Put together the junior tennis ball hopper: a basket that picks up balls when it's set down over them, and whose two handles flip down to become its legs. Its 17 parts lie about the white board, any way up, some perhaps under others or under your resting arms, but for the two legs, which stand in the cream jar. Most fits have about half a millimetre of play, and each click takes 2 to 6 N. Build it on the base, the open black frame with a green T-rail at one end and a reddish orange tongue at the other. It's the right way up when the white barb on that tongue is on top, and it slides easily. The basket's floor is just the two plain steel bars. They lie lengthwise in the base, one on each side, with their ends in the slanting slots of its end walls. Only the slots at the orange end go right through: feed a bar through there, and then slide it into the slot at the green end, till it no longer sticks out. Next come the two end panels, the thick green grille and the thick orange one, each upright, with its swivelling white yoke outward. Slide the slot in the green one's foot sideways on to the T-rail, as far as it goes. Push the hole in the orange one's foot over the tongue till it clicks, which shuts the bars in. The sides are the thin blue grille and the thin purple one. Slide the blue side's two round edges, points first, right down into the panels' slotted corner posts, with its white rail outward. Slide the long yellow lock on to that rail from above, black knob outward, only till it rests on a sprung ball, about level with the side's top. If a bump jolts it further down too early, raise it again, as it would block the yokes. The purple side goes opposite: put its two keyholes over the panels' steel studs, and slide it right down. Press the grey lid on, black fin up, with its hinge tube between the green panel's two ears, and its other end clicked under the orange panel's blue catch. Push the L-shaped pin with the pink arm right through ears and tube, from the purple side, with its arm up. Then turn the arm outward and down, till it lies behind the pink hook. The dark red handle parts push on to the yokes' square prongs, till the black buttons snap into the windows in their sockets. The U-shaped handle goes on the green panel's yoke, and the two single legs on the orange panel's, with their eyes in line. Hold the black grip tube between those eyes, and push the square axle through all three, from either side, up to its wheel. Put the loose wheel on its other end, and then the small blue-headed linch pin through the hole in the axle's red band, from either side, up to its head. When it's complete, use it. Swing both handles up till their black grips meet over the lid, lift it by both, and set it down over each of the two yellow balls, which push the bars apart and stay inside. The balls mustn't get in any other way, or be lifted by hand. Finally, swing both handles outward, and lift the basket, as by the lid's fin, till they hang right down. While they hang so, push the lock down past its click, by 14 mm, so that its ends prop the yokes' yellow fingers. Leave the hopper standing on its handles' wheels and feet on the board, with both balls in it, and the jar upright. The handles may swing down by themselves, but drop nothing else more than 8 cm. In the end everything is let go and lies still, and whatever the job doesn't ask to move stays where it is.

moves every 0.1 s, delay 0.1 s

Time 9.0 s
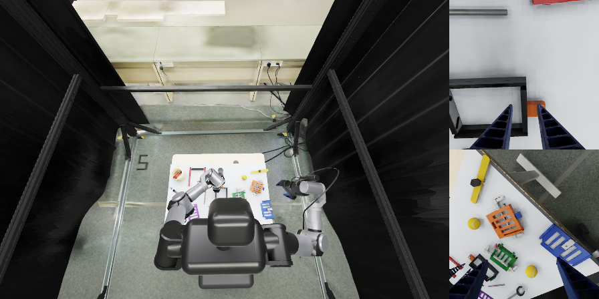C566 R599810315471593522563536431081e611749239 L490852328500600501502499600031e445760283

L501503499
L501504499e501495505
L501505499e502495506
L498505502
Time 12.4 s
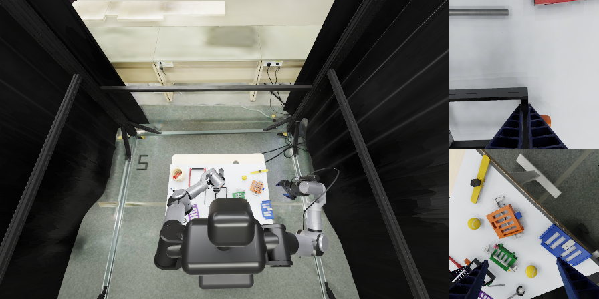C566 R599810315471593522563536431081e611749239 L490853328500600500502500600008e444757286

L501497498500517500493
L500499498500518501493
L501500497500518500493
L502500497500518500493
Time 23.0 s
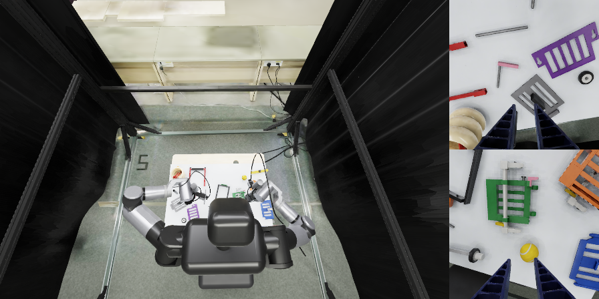C566 R546828299480598503595519526029e602757253 L443821303501600500482500402024e394718281

R481505495500492499500 L482491500
R479506495500491499500 L489494499
R473510494501488497500 L487493499
R470509492501488498500e485505518 L485493500
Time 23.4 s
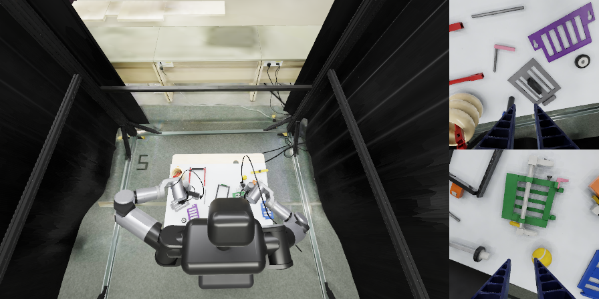C566 R537832297482598501591516539029e596760258 L435817303500600500482500402024e389712276

R472508493501487498500e485503520 L493496499
R470510494501485497500
R473508494501488498500
R474509493501488497500
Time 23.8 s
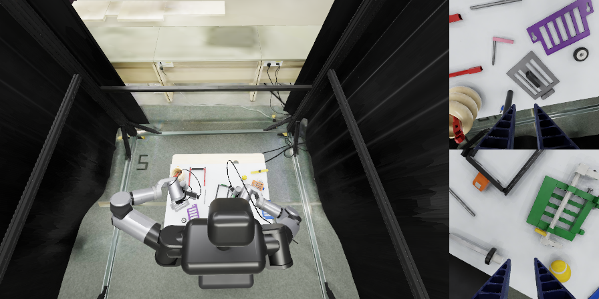C566 R525835293485599500582512556029e588763265 L432815303500600500482501402024e387710273

R470511492501485497500
R476507494501489498500e481501517
R478507495501488497500e480499519
R472510494501483496500
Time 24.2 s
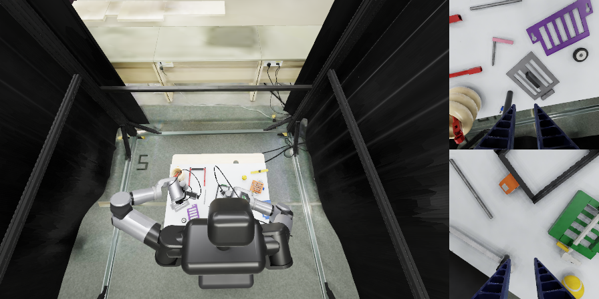C566 R516839290488599499573509568029e580765269 L432815303501600500482500402024e387710273

R469510493501481496500
R475509494502483496500
R485505497502490498500
R488505497501489498500e485494514
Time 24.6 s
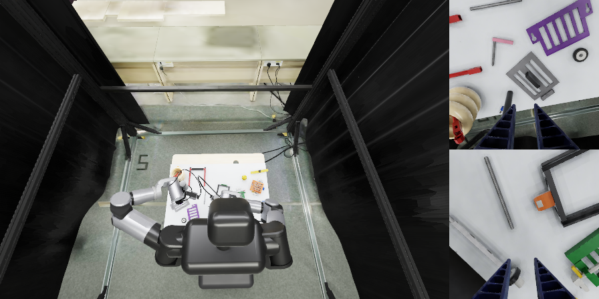C566 R504843287494600499554504584029e566766275 L432815302501600500482500402024e387710273

R486505498501486497500e481492517
R487503499501488497500
R491505499501491498500
R493506498501492498500
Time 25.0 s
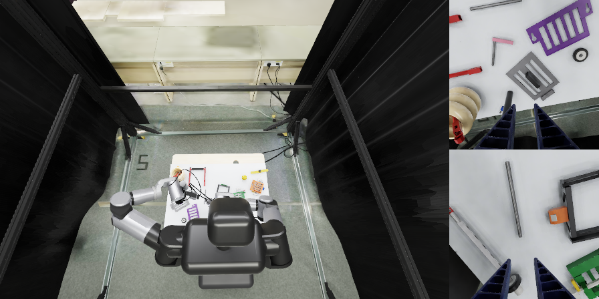C566 R499845286498600500539501592029e560764279 L432815302501600500482500402024e387710273

R494506499501493499500
R495504500500494499500e492494509
R497504500500497499500e494493509
R498505501
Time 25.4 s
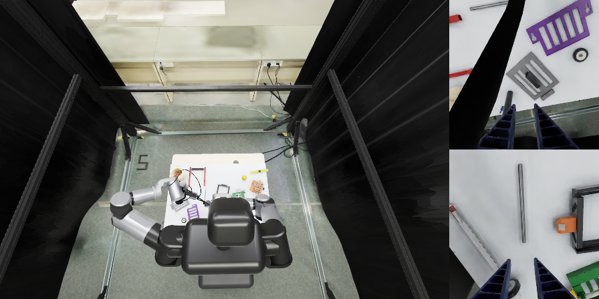C566 R497847285499600500531501595029e556763281 L432815302501600500482500402024e387710273

R499506500
R499505500
R499504499
R499502499
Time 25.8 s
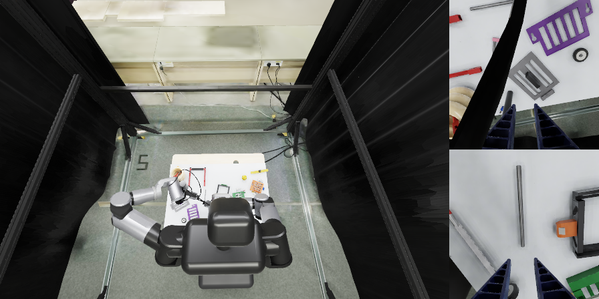C566 R497849285500600500531500595029e555762281 L432815302501600500482500402024e387710273

hold
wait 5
R500503500
R500505500
R501507500
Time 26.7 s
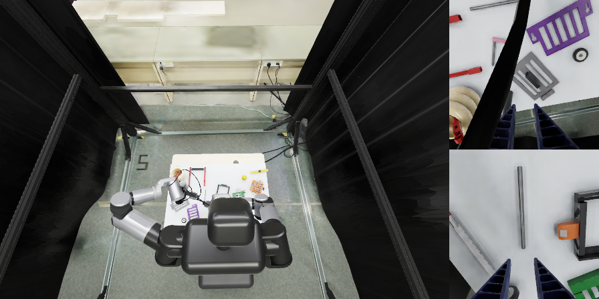C566 R497850285499600500531500595029e555763281 L432815302501600500482500402024e387710273

R501507500
R501505500
R500505500
R500507500
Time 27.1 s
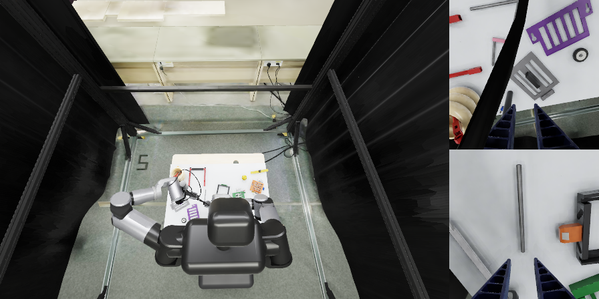C566 R497852286500600500531500595029e554763280 L432815302501600500482500402024e387710273

R501506499
R501506499e497497504
R500506500e497497504
R501504502
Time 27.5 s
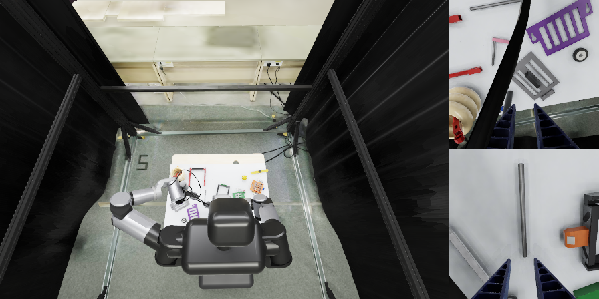C566 R497855285499600500531500595029e554763280 L432815302501600500482500402024e387710273

R500505500
R500507500
R501506500
R501505500
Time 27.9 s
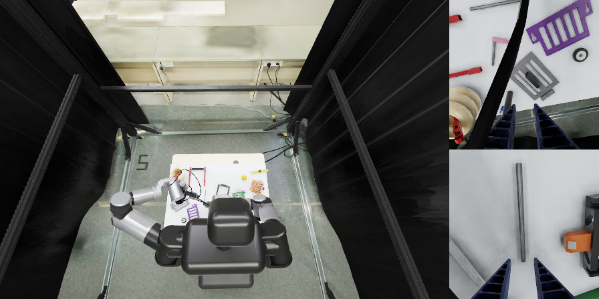C566 R497857285499600500531500595029e553763280 L432815302501600500482500402024e387710273

R500506500
R500504500
R500503500
R500504499
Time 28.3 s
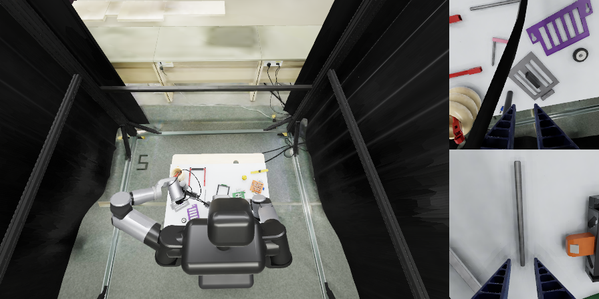C566 R497859286500600500531500595029e552763280 L432815302501600500482500402024e387710273

R501503499
Re498497504
Re498497504
hold
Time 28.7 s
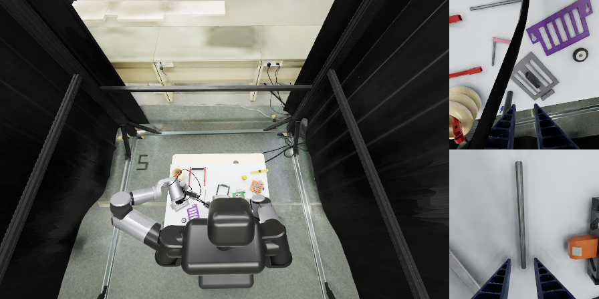C566 R497860285499600500530500595029e552763280 L432815302501600500482500402024e387710273

hold
hold
hold
R502500501
R502500501
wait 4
R501500500500499499472
R501500500500499499472
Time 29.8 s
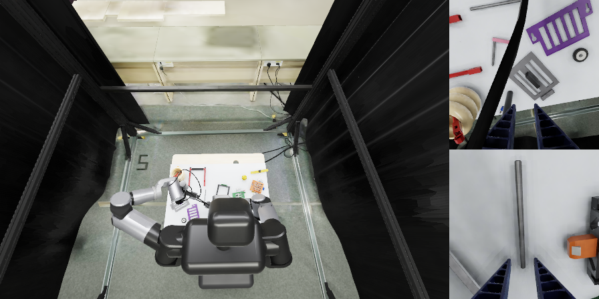C566 R497860286500600500530500595022e552763281 L432815302501600500482500402024e387710273

R499500500500500500485
R499500500500500500495
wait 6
R499495500
R499490500
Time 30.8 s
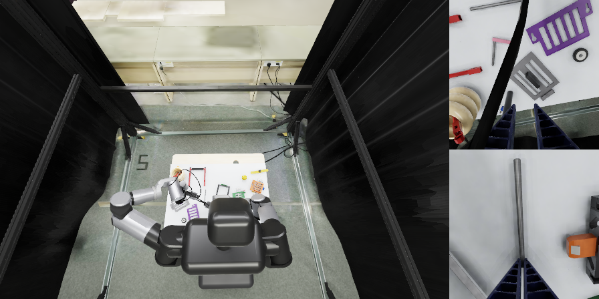C566 R497860286500600500530500595006e552762281 L432815302501600500482500402024e387710273

R498482500
R498477500500501501496
R497483500500507502496
R497490499499512502496
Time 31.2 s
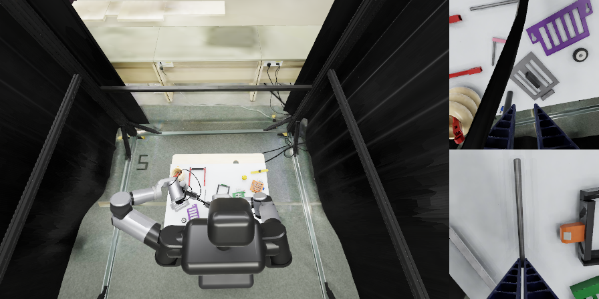C566 R498853285500600500532500595006e554761282 L432815302501600500482500402024e387710273

R498496497499515502496
R498499497499518503496
R499501496499518503496
R499501496498518503496
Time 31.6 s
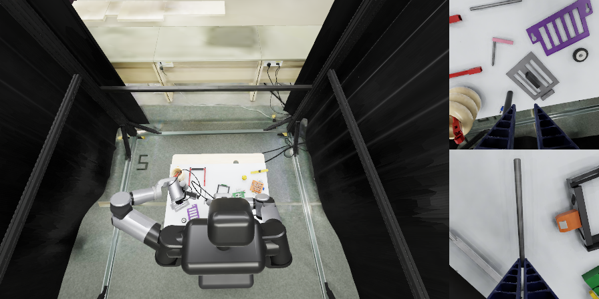C566 R497852285497600499553502585006e557763281 L432815302501600500482500402024e387710273

R498500495498518503496
R499500496499518503496
R498501495499518503496
R499501495499518503496
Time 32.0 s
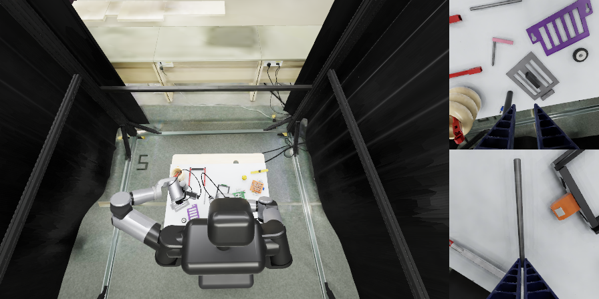C566 R498852283494600498574506567006e561765277 L432815302501600500482500402024e387710273

R498501495499518503496e509503493
R498501494498518503496e509503492
R499501494498518503496
R499500495499518503496
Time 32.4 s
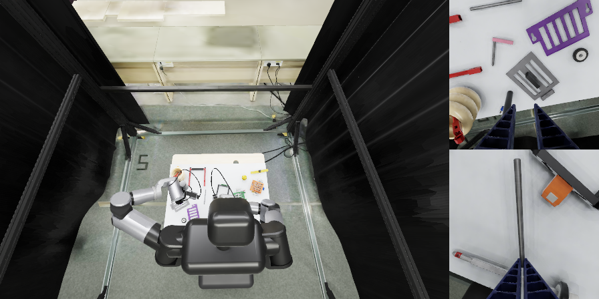C566 R498853281490599498589510545005e564767273 L432815302501600500482500402024e387710273

R499500495499518503496
R498500495499518503496
R499501496499518503496
R498500496499518503496
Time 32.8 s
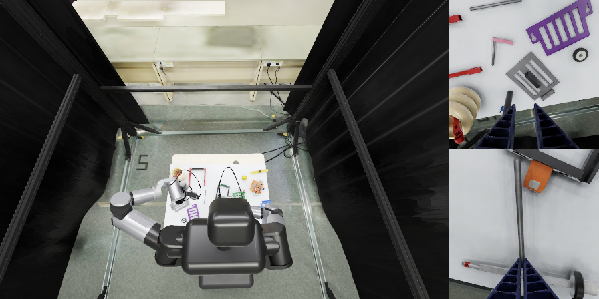C566 R498853279486599500597514519005e568769268 L432815302501600500482500402024e387710273

R499500496498518503496
R498500497498518503496
R500502499499517502496
R499503498499515502496
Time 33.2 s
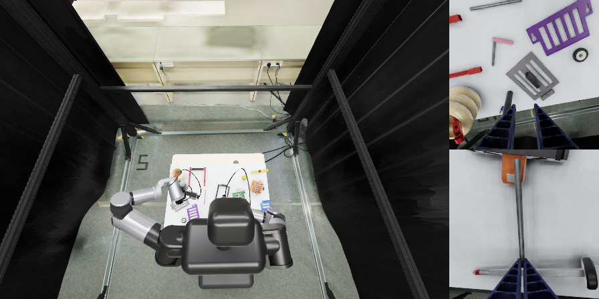C566 R498854278483599502598517493005e570771262 L432815302501600500482500402024e387710273

R499506499500508501496
R499507500500503501496
R499507500
R499506499
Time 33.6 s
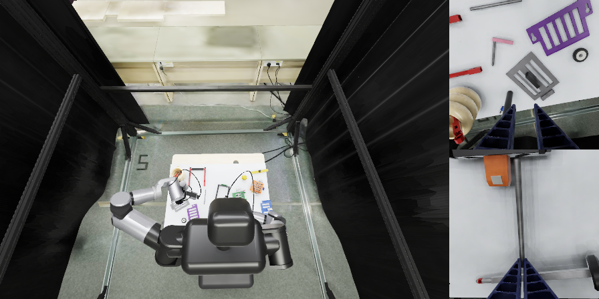C566 R498856277482598504597518482005e571772258 L432815302501600500482500402024e387710273

R498506499
R498507499
R499505500e500499505
R499501500e500498505
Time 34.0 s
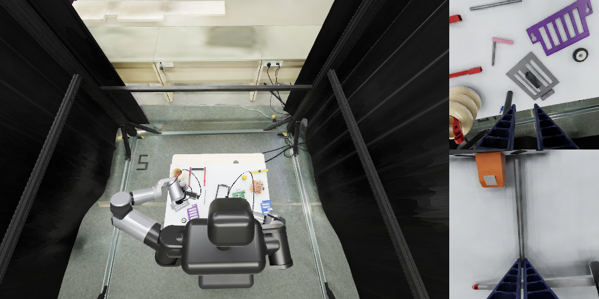C566 R498859277482598503597519482005e570772258 L432815302501600500482500402024e387710273

R499500501
hold
hold
R498499501
R498499500
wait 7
R500499501
R499499502500501500496
R499499502
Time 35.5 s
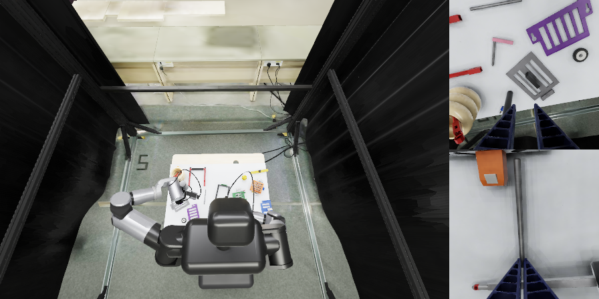C566 R497859277482598504597519482005e570772259 L432815302501600500482500402024e387710273

R500499502
R501500502
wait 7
R501500501
hold
hold
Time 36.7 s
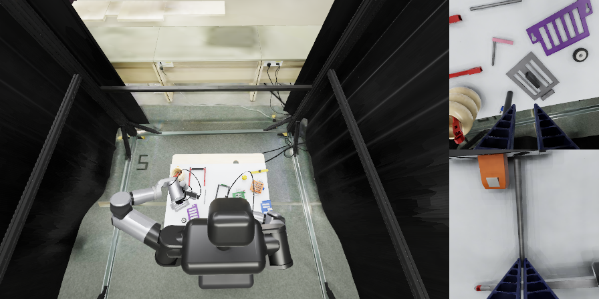C566 R497859278482598504596519481005e570772259 L432815302501600500482500402024e387710273

hold
hold
hold
R500500499
hold
hold
hold
hold
hold
R500501499
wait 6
R500500501
hold
R500500503
R500499504
R500499505
R500499504
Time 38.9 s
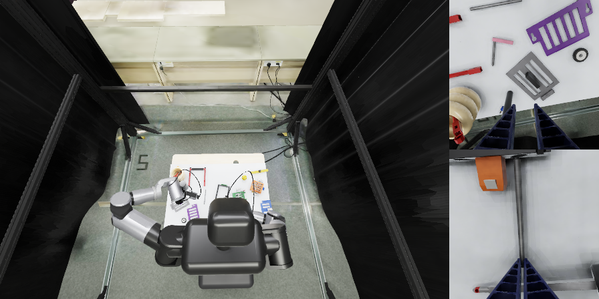C566 R498859278482598504596519481006e570772259 L432815302501600500482500402024e387710273

R500499504
R500499504
R500499505
R500499505e502497508
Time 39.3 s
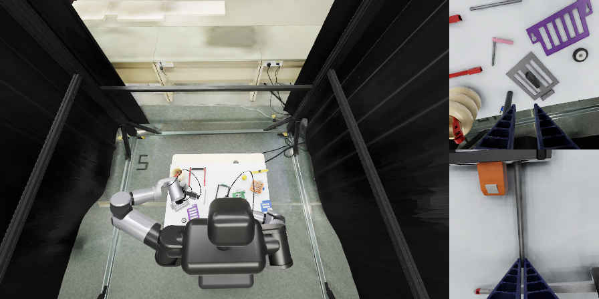C566 R498859279482598504596519481006e570772260 L432815302501600500482500402024e387710273

R500499504e502497508
R502500504
R501500502
hold
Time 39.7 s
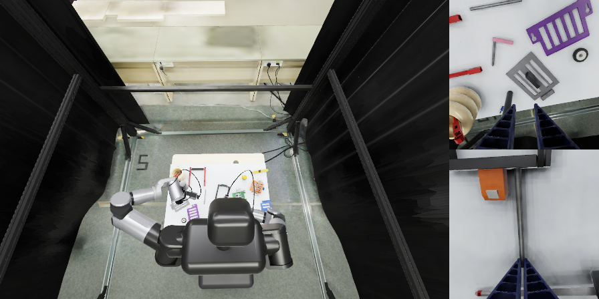C566 R498859280482598504596519481006e570771262 L432815302501600500482500402024e387710273

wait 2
R502500507
R503500513
R504500516
R504499516
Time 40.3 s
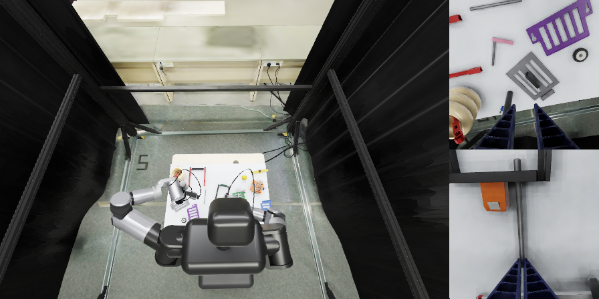C566 R498859284482598503596519481006e570770264 L432815302501600500482500402024e387710273

R504499516
R503500516
R503500514
R503500512
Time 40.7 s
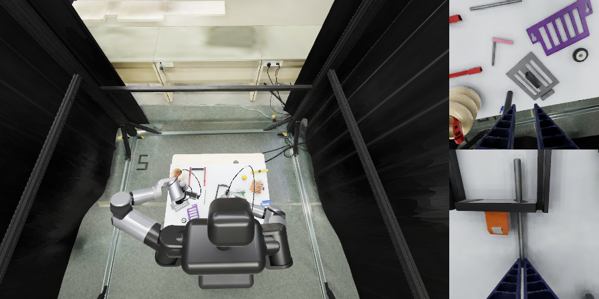C566 R500859290482598504596519481006e570769267 L432815302501600500482500402024e387710273

R502500510
R501500506
R501499505
R501499506
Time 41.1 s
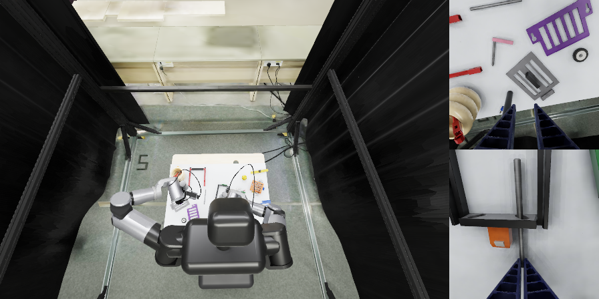C566 R500859293482598504596519481006e570768268 L432815302501600500482500402024e387710273

R502500508
R502500509
R501500506
R500499503
